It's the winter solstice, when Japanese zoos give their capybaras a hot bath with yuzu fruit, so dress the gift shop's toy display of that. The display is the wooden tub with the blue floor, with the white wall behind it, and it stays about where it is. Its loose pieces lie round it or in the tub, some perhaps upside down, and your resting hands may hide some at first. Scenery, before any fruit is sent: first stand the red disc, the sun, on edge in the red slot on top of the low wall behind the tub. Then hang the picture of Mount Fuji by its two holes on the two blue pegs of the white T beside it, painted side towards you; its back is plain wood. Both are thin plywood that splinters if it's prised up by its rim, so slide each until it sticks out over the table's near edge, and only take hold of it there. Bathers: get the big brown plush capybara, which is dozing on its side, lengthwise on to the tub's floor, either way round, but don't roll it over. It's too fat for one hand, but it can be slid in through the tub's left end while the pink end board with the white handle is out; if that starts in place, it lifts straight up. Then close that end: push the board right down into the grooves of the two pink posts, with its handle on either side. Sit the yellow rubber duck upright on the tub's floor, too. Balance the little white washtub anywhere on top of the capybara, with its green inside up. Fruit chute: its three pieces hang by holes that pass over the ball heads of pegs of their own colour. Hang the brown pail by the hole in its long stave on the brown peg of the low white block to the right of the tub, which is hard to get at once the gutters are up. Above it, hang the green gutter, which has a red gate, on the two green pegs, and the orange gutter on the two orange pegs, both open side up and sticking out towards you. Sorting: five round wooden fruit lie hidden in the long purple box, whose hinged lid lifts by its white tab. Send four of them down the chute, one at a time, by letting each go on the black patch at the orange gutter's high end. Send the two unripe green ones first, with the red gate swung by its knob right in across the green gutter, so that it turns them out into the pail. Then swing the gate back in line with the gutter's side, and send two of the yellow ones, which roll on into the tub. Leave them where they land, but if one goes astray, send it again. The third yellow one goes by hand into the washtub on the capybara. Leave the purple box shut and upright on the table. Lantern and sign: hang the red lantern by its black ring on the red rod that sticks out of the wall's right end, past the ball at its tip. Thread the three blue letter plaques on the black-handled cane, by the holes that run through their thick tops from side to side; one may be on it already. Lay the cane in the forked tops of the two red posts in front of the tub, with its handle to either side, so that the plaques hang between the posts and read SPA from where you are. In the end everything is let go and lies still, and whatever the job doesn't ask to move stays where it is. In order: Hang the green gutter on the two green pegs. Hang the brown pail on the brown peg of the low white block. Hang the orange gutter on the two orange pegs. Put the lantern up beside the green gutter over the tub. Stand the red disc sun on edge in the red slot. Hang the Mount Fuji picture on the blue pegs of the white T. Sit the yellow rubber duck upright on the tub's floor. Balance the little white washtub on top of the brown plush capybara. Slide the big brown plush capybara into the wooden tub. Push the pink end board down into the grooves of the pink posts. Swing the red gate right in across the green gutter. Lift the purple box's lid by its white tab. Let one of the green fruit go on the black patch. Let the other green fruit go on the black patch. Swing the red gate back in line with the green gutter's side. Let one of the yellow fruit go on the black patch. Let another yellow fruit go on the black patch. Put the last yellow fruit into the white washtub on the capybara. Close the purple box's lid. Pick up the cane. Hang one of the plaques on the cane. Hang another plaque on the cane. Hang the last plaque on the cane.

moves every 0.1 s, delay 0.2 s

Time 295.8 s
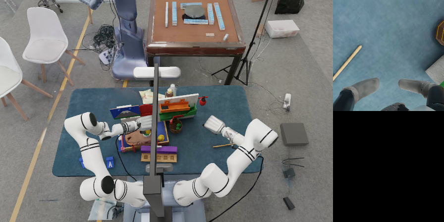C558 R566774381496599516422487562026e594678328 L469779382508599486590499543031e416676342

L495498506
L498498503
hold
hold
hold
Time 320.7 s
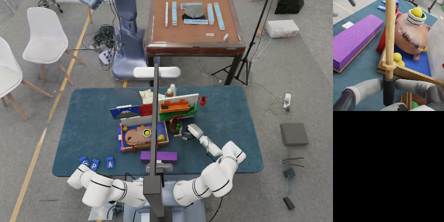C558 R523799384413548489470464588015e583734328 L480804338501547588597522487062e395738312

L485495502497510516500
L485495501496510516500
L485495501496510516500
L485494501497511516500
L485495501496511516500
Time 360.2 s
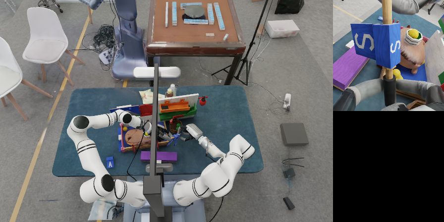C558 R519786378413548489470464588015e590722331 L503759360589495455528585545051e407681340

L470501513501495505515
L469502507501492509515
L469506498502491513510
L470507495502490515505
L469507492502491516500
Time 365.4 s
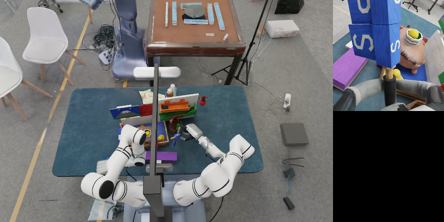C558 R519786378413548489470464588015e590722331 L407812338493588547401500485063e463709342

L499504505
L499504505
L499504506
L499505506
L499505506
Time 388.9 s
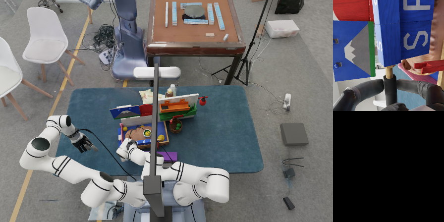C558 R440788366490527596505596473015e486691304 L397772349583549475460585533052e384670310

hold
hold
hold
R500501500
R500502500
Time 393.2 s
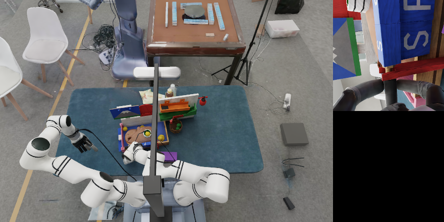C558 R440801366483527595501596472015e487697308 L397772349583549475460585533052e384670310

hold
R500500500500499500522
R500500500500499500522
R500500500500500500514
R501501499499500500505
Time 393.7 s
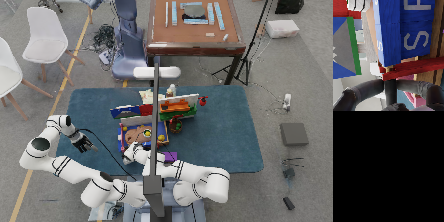C558 R439800366482527595501596473023e487697309 L397772349583549475460585533052e384670310

hold
hold
hold
hold
hold
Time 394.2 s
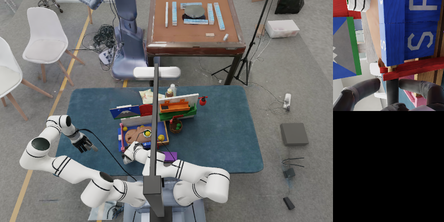C558 R440801366482528594501596472024e487696307 L397772349583549475460585533052e384670310

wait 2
R500499496
R501498492
R502495483
R503492476501501500500
R502482479500504500500
R500473486500505500500
R500471496498507504540
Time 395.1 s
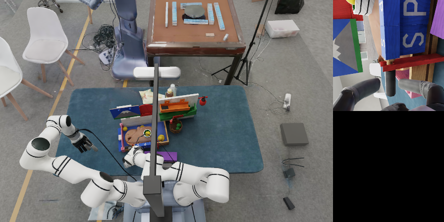C558 R442796357485528595501596471024e487689304 L397772349583549475460585533052e384670310

R504476501496509506540
R507485505493510509529
R508492504491511512513
R511496504490512512508
R509497504490512513505
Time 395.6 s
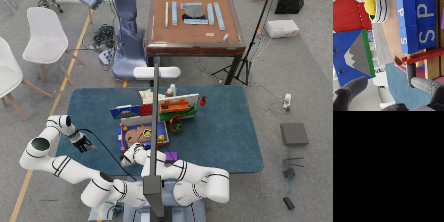C558 R444787358494536593485592464065e491679308 L397772349583549475460585533052e384670310

R509496504490511513505
R510496504490512513505
R510496505490512512505
R510497507490512512500
R510497508490511512500
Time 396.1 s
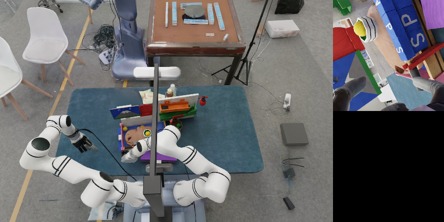C558 R449785360503553585456577453067e507674330 L397772349583549475460585533052e384670310

R511496509490511512500
R511496511489512512500
R511496512489512512500
R512496513489511512500
R513497514489511511500
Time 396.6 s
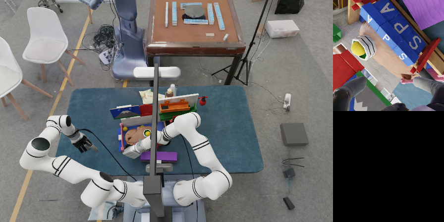C558 R454784364505568574435558451067e527679345 L397772349583549475460585533052e384670310

R513497515488511511500
R511496515488511511500
R512496516489511511500
R512496516489510511500
R513497516488511511500
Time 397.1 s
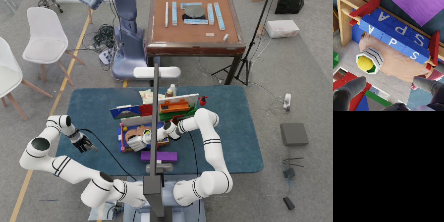C558 R460782371503582557417534456067e547689351 L397772349583549475460585533052e384670310

R512497515489511511500
R507498509493507507500
R505499507494505506500
R505498506493505506500
R508499509493506505500
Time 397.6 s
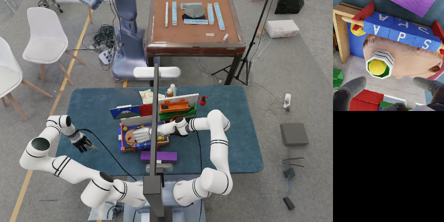C558 R464780377496590544408514464067e559696351 L397772349583549475460585533052e384670310

R505498506495505505500
R504499506496504504500
R504500505495504504500
R505499506495504504500
R505499505495504504500
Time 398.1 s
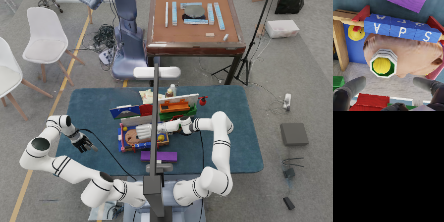C558 R467780380492593536404503471067e564699350 L397772349583549475460585533052e384670310

R502500503497503503500
hold
hold
hold
hold
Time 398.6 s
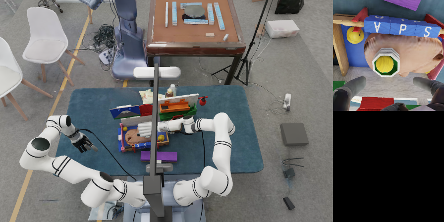C558 R468779381490594532403498475067e566702350 L397772349583549475460585533052e384670310

R500504501
R500508502
R501513503
R501516503500500499500
R501512502
R500510501
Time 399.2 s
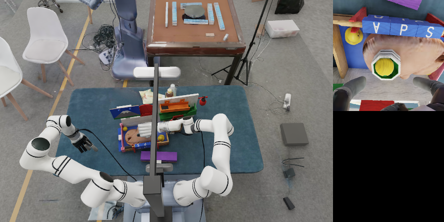C558 R468784383491594532403499475067e564705350 L397772349583549475460585533052e384670310

R499509501
R500509501
R500507501
R500507501
R500508501
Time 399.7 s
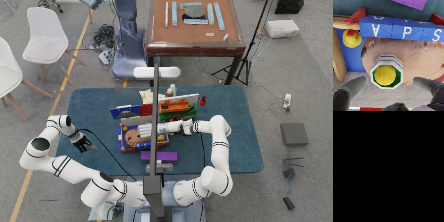C558 R468788383491594532403499475067e563708350 L397772349583549475460585533052e384670310

R501508501
R501505500
R501502500501500500460
R500501500501500500460
R500501499500500500460
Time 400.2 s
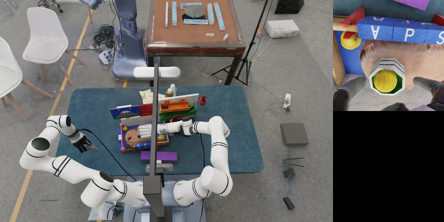C558 R468791384491594533403499475051e562710350 L397772349583549475460585533052e384670310

R500500499500500500460
R500500499500500500460
R500500500500500500460
hold
hold
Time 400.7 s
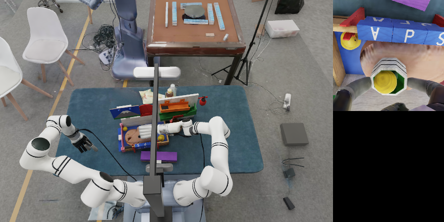C558 R468791384491594533403499475048e562710350 L397772349583549475460585533052e384670310

hold
hold
hold
R499497500499500499490
R499495501499500498490
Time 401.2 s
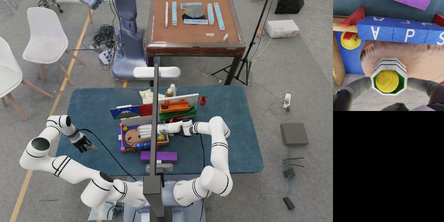C558 R468791384491594532403499475049e561708350 L397772349583549475460585533053e384670310

R497496503498500495490
R496498503497500491490
R495498506497499490490
R496498507497499490490
R496498507497499490490
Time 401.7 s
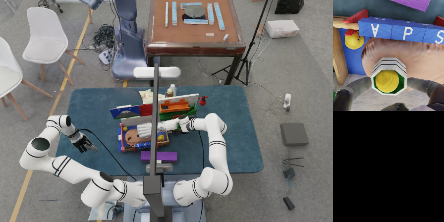C558 R466789384501596527403508475049e554702352 L397772349583549475460585533053e384670310

R495498506497499490490
R496500504499499492490
R498503502500499495490
R499505500
R500505500
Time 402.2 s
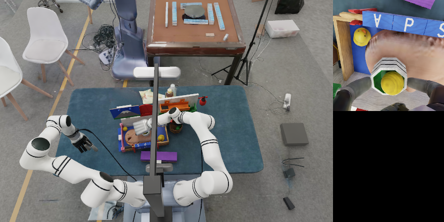C558 R465789387514596523405520474049e540694352 L397772349583549475460585533053e384670310

R500503499
R501502499
R501502499
R501502499
hold
hold
hold
R500500500
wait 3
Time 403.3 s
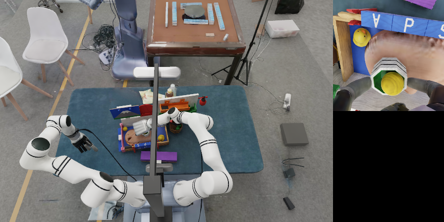C558 R465790387515596523406521474049e539695352 L397772349583549475460585533053e384670310

R500500500500500500523
R500500500500500500523
R500500500500500500519
R500499500500500500507
R500499500500500500505
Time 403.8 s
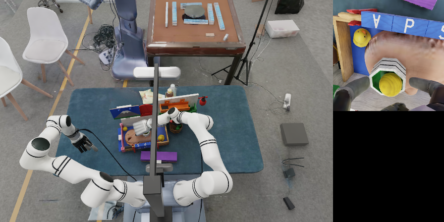C558 R465790387515596523406521474058e539694352 L397772349583549475460585533053e384670310

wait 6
R499496500
R499491500
R500481501
R500474501
R500468501
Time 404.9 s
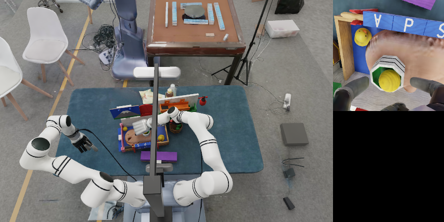C558 R465787387515596523406521474058e539691351 L397772349583549475460585533053e384670310

R500467499
R511473497501503501500
R521479495501507501500
R532489494500510501500
R534493494501511501500
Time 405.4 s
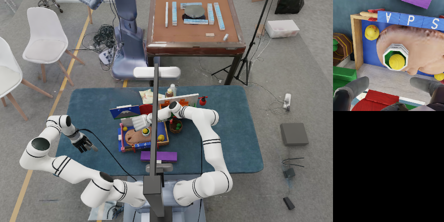C558 R469772386516596523405521479058e546680349 L397772349583549475460585533053e384670310

R537498493500512501500
R536498492500511501500
R537498493500511501500
R536498493501511501500
R523499496500507500500
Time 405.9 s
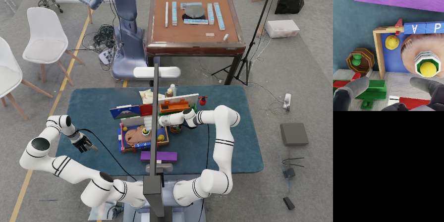C558 R487770382518596521402519497058e565675345 L397772349583549475460585533053e384670310

R523499495500506500500
R529498494501507501500
R538501493500508501500
R524500496500505500500
R523500496501504500500
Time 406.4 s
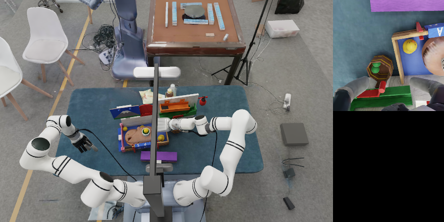C558 R501770379519596519402518509058e581678339 L397772349583549475460585533053e384670310

R529499493501505501500
R538502493500507500500
R524501496500504500500
R523501496500503500500
R529500494501503501500
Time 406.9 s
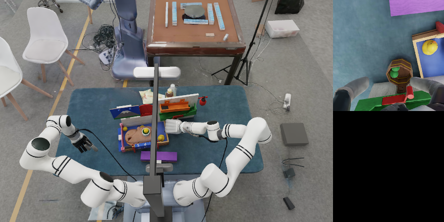C558 R516770376521596517403518518058e594679328 L397772349583549475460585533053e384670310

R537502493501504500500
R523501495
R522501495
R527501493500501501500
R532503494
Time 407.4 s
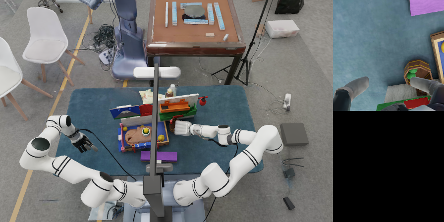C558 R527770374521596518404517521058e600677319 L397772349583549475460585533053e384670310

R525502495500502500500
R520501496
R517501497
R514501498500501500500
R511501498
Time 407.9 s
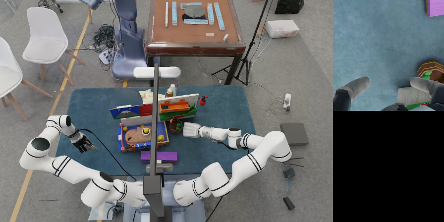C558 R540771371521596517404517524058e602675312 L397772349583549475460585533053e384670310

R509501499
R509501499
R509501499501501500500
R509501499
R507500499e498496499
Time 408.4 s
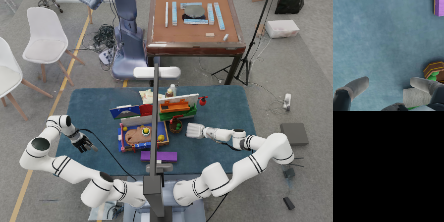C558 R545772370521596516405517525058e603674310 L397772349583549475460585533053e384670310

R504500500e497495501
hold
hold
hold
hold
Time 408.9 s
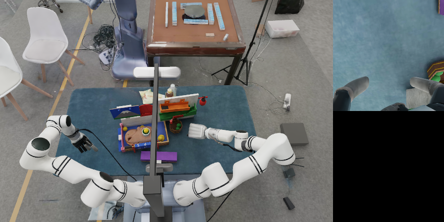C558 R546772370521596516405516525058e603673309 L397772349583549475460585533053e384670310

hold
hold
hold
hold
hold
